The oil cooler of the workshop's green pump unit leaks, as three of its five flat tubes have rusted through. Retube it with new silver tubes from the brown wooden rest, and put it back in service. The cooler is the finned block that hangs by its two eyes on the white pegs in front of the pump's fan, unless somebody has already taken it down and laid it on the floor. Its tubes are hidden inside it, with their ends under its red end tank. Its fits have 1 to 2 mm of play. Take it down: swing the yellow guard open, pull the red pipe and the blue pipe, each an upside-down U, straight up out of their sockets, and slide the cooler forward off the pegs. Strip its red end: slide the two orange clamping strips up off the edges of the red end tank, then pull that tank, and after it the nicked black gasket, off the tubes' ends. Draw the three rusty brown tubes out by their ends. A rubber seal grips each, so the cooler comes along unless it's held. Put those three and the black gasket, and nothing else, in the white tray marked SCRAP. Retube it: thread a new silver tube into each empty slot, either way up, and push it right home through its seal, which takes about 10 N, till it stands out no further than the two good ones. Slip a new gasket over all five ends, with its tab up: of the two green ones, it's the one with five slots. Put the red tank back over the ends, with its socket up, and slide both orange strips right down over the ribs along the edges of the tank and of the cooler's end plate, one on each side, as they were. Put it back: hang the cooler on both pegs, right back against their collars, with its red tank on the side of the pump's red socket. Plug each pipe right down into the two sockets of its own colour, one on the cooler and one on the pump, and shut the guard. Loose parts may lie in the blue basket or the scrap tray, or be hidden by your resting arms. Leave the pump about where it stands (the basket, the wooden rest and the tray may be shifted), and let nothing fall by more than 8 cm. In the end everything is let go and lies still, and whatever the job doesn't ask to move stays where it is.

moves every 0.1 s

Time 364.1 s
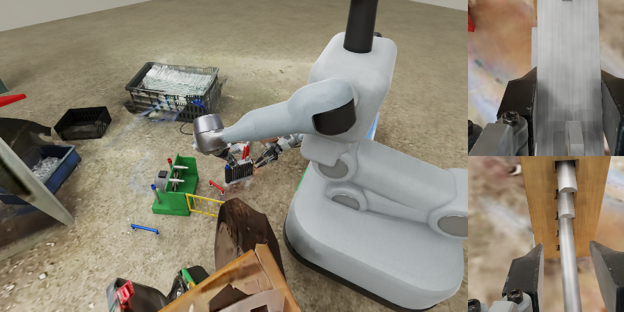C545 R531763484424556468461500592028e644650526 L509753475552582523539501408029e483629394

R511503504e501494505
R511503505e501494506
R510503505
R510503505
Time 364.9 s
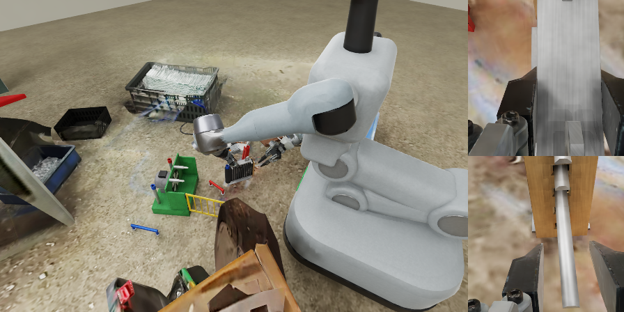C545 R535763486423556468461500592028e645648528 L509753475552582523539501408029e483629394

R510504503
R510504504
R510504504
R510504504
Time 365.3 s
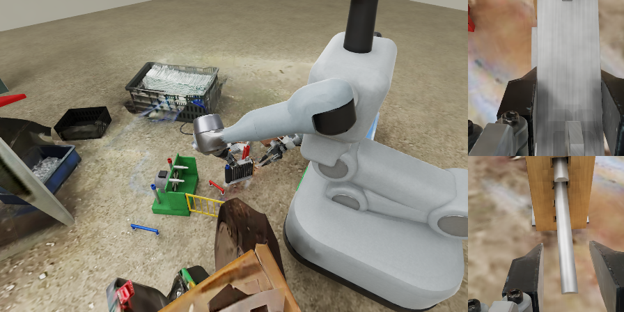C545 R537763487423556468461500592028e646647528 L509753475552582523539501408029e483629394

R510504503
R510504503499500500500
R510504503
R511506504
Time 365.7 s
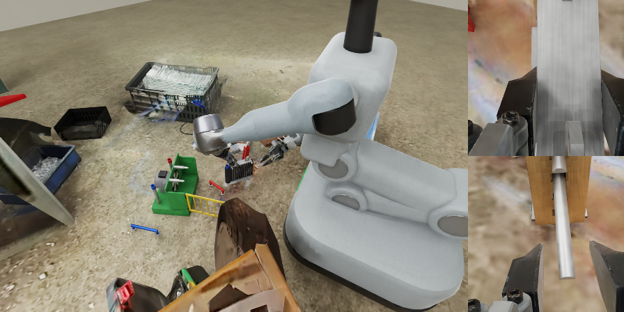C545 R539763488423555467461500592028e647647528 L509753475552582523539501408029e483629394

R510504503
R509504503
R507504502
R505503501
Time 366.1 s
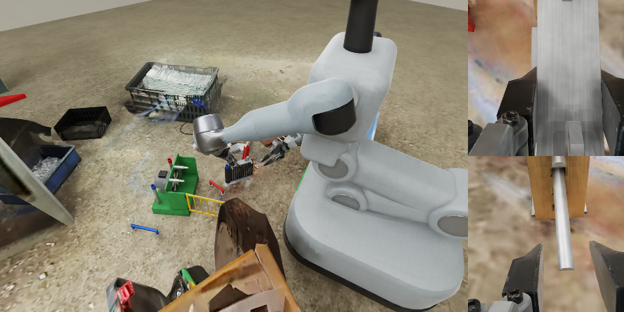C545 R540763488423555467461500592028e647646528 L509753475552582523539501408029e483629394

R505503501
R504502500
R504502500
R504502501
R504502501
R503502500
R503502500
R503502500
R503502500
R503502500
R503502500
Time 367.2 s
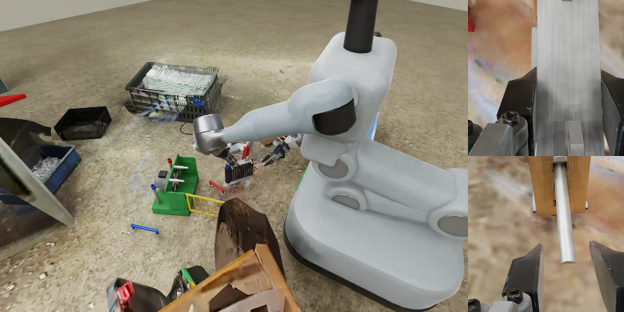C545 R541763488423555467461501592028e647646529 L509753475552582523539501408029e483629394

R502501501
hold
hold
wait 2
R498501499500500501500
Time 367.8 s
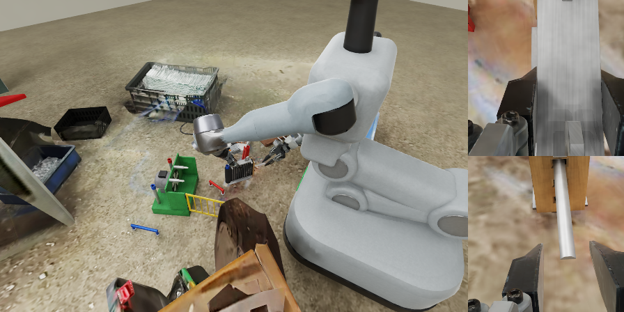C545 R541764489423555468461501592028e647646529 L509753475552582523539501408029e483629394

R496501498
R496501498500501501472
R497499499500500501472
R498499499500500501483
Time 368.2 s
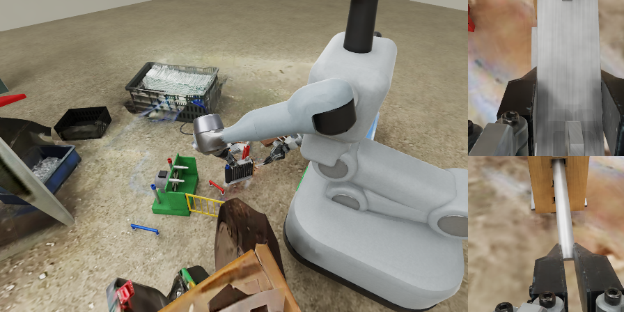C545 R541764488423555468462500592008e647647528 L509753475552582523539501408029e483629394

R498499499500500501494
R498499499500500501494
R498499499500500501494
R498498499500500500494
R498496499500500499494
R498495499500500498494
R498495499
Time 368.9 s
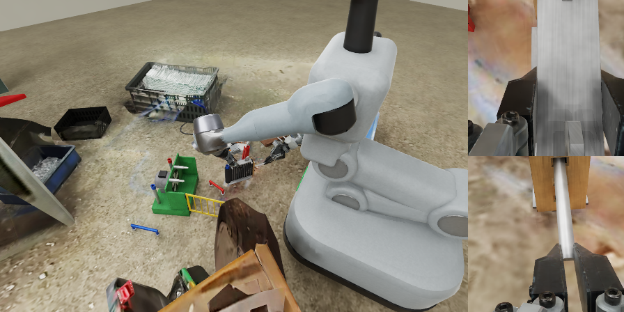C545 R541764488424557468462501592008e647646529 L509753475552582523539501408029e483629394

R492495497
R486497495
R487497495
R486497495
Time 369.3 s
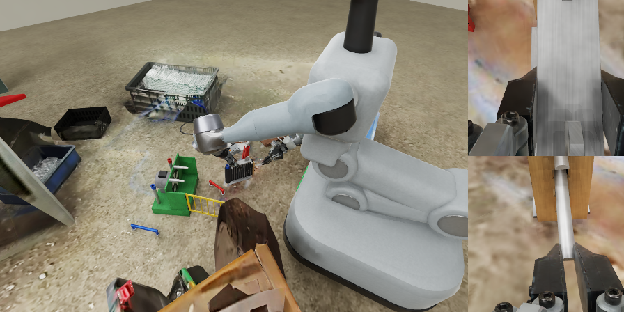C545 R538764487424557468462501592008e646647528 L509753475552582523539501408029e483629394

R485497495
R481497493
R482497493
R487497496
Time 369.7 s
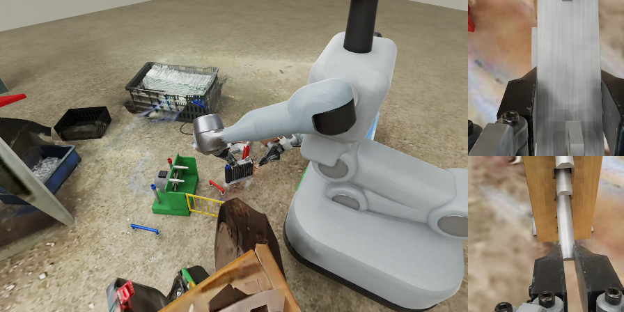C545 R533763485424557468462501593008e644649528 L509753475552582523539501408029e483629394

R488498496
R484498495
R485498495
R486498495
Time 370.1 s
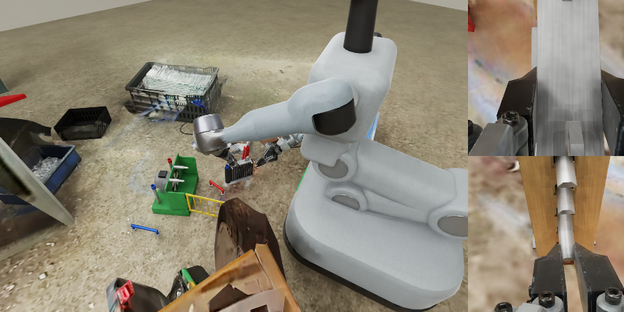C545 R530764484424557468462501592008e642651527 L509753475552582523539501408029e483629394

R483497494
R484497494
R488497496
R489497496
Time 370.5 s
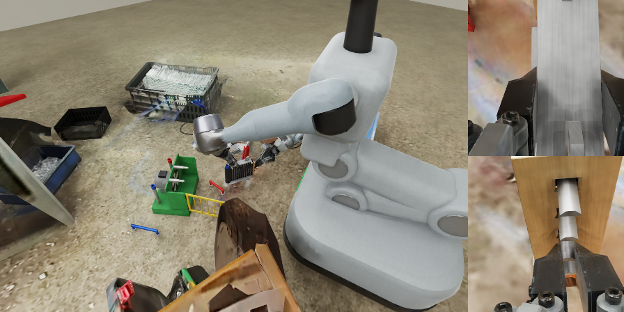C545 R526764482424557468462501592008e641652526 L509753475552582523539501408029e483629394

R488497496
R487497495
R488497496
R490497496 L503500501
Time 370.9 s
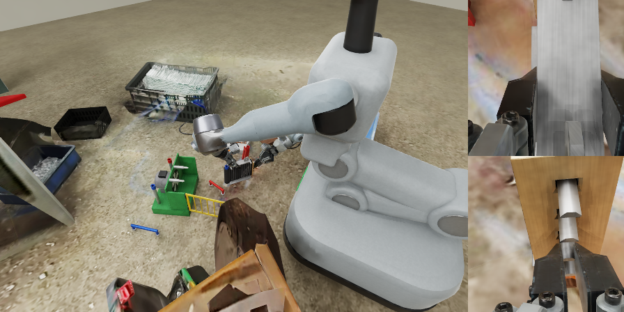C545 R525764482425557468462501592008e640653526 L508753475552582523539501408029e483629394

R495497498500500501514 L504500501
R499498499500500501513 L504500501
R503496501500500501511 L504500501
R507496503 L504500501
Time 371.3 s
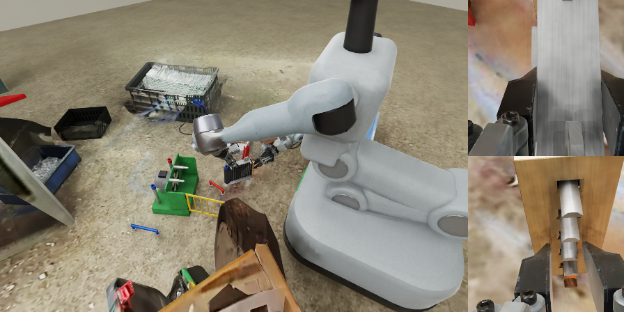C545 R526763482424557468462501592020e640652526 L508753475552582523539501408029e483629394

R508496504 L504500501
R506496503e501493507 L504500501
R505495503e501493506 L504500501
R504495501 L504500501
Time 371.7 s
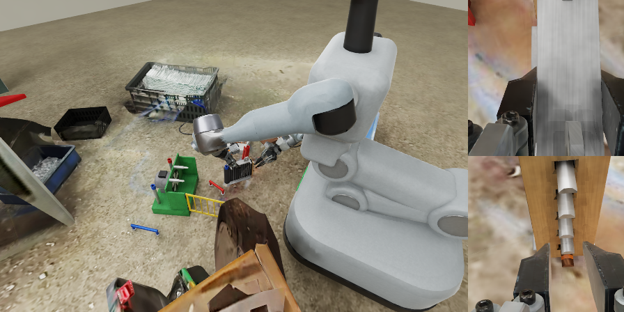C545 R529763484424557468462501592020e642650528 L508753475552582523539501408029e483629394

R502496501 L504500501
R503497501 L504500501
R503497502 L504500501
R503496501 L504500501
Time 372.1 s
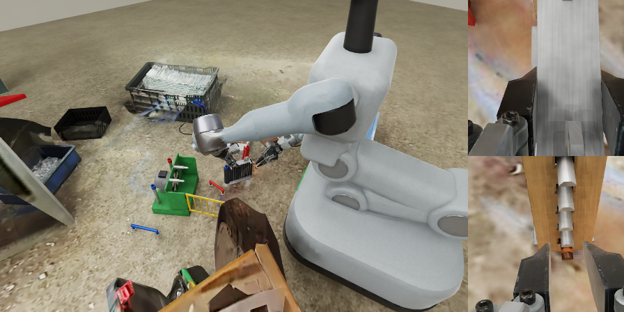C545 R531762484424557468462501592020e643649529 L508753475552582523539501408029e483629394

R502496501 L504500501
R502496501 L504500501
R502497502 L504500501
R502497502 L504500501
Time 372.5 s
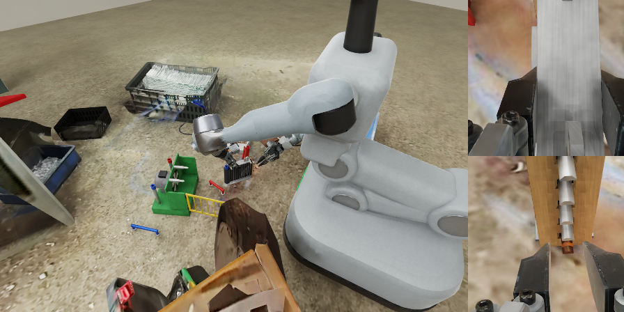C545 R532761485424557468461501592020e644648529 L508753475552582523539501408029e483629394

R502496502 L504500501
R502496502 L504500501
R502496502 L504500501
R502497502 L504500501
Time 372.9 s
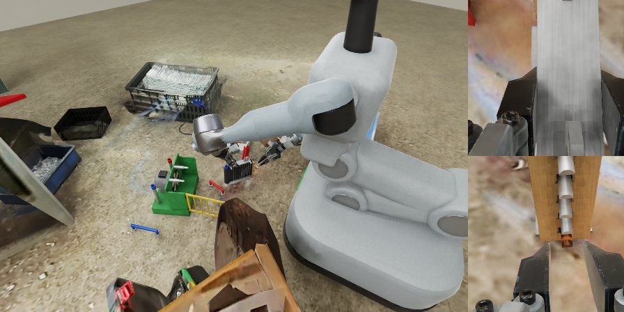C545 R534761485424557468461501592020e645646530 L508753475552582523539501408029e483629394

R501497502 L504500501
R499497501 L504500501
R498497500 L504500501
R498498500 L504500501
R498498500 L504500501
R498498501 L504500501
R498498501 L504500501
R498498501 L504500501
R498498500 L504500501
R498498500 L504500501
L504500501
L504500501
L504500501
L504500501
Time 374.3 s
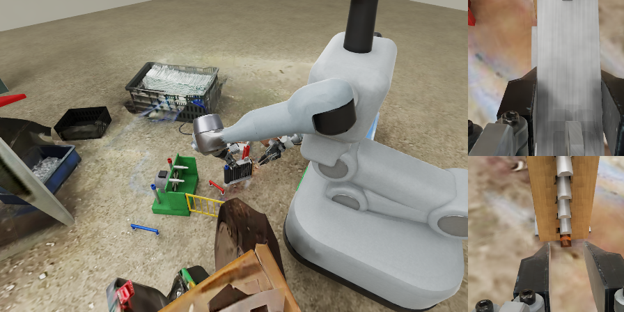C545 R535760486424557468462501592020e645646530 L508753475552582523539501408029e483629394

L504500501
L504500501
R497505499 L504500501
R494511498 L504500501
R493514498 L504500501
R493514498 L504500501
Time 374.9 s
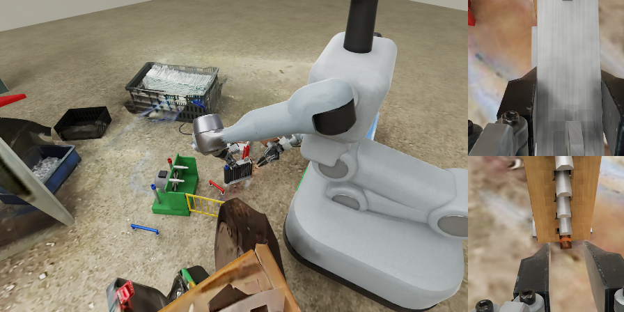C545 R532764485424556468462501593020e643649528 L508753475552582523539501408029e483629394

R494514498 L504500501
R493513497501499499500 L504500501
R493514498 L504500501
R493514498 L504500501
